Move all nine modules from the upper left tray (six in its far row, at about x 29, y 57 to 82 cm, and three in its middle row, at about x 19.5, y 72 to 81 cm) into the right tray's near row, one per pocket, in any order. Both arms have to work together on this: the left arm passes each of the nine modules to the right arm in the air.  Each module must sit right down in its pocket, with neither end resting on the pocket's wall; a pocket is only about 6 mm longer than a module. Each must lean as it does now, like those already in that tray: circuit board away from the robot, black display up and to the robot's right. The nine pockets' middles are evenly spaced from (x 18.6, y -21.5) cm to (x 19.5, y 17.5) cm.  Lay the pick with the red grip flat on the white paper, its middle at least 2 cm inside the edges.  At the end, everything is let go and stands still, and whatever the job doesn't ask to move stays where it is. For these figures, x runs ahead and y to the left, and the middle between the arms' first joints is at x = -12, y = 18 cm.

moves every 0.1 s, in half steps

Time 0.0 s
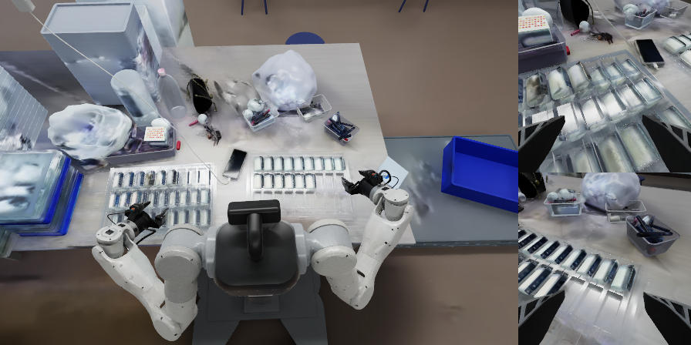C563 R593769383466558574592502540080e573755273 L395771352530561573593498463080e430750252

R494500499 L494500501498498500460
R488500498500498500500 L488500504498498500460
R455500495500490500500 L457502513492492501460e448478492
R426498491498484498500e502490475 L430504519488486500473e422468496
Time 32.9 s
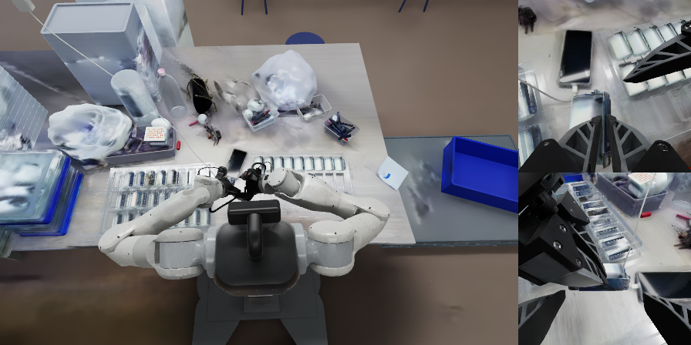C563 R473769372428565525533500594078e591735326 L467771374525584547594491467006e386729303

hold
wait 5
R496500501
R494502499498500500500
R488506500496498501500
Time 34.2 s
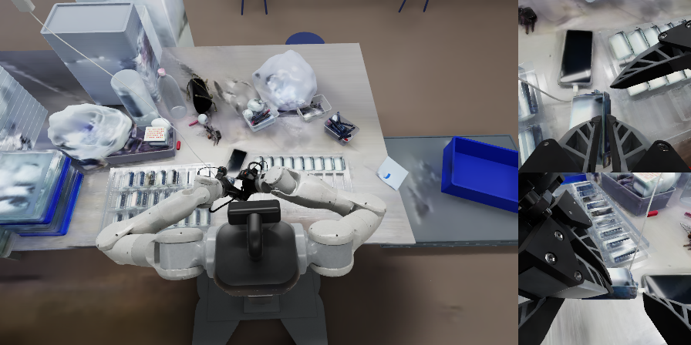C563 R470771372427565521531504595078e589734330 L466771374525585547594491467006e385726304

R492504503
R490506501
R488508504e496490515
R490508503e498486516
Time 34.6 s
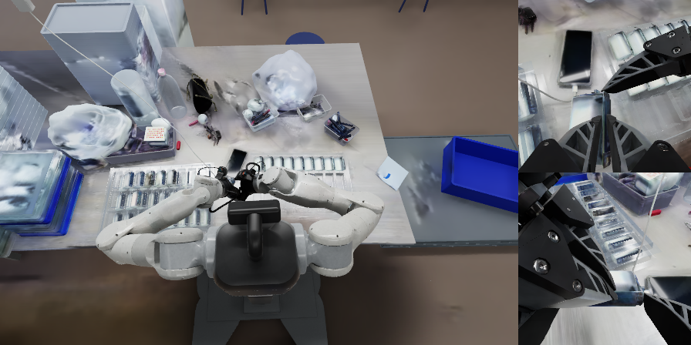C563 R467772372427565521531505595078e588734332 L466771374525585547594491467006e385726304

R495504507 Le493484507
R497502505 Le493484507
hold
R498500502502502500460
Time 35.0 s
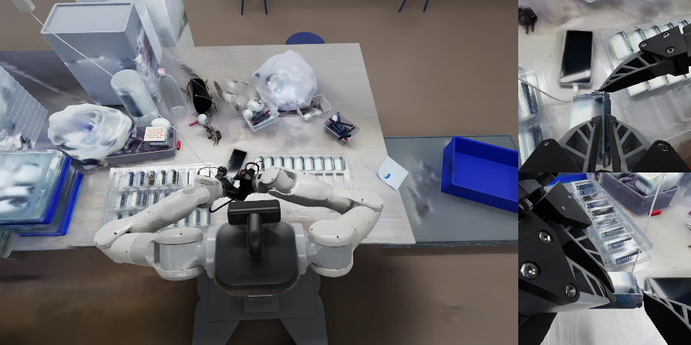C563 R467773373427565521531504595075e587733333 L466771374525584547594491467006e384725305

R500500502502502500460e503492506
R500500500500500500460e503490506
R502498502500500500460
R500500500500500500460
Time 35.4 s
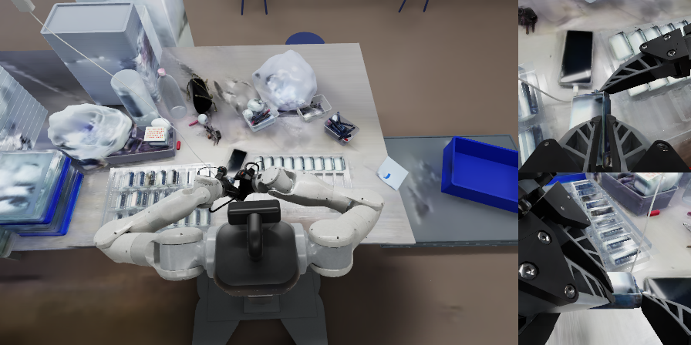C563 R467773373427565522531504595072e587733334 L466771374525585547594491467005e384724305

L502500500500500500514
L502500500500500500506
hold
hold
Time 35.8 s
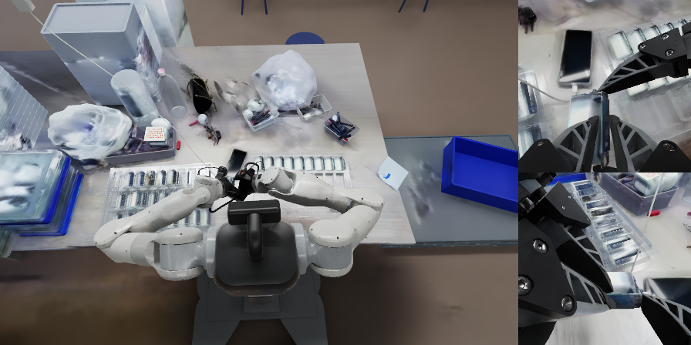C563 R467773373427565522531504595072e587733334 L466771374525585547594491467011e384724305

hold
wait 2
L498494500
L496490503
R508500499 L485480506
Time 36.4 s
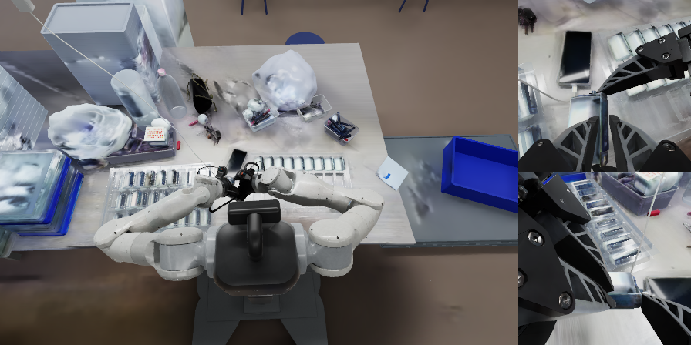C563 R467773373427565522531503595072e588732333 L466770374525585547594490467011e383723305

R514502500 L473474508
R546508499500496500490 L445484512502496502508
R576514497500494500490e564452468 L421498514502492502508
R618522502502494498490 L389510515500488502500
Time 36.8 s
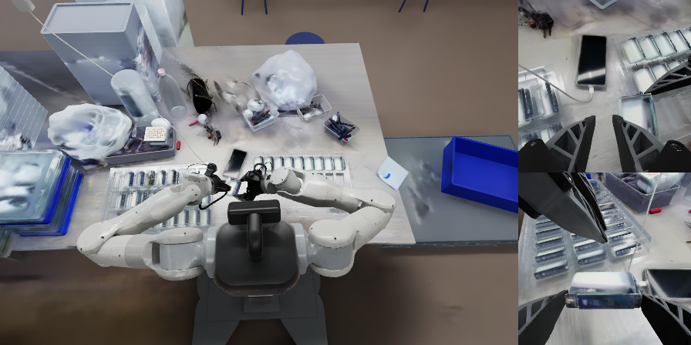C563 R476774371424563518526504596072e596726329 L455767376525584549595490470018e378711299

R640522503503492495490 L369516518498486502500
R654528505503494493490 L355518520499486504500
R654528503501494496490 L357518520499486504500
R654530503499494494490e545442422 L357518516499486506500
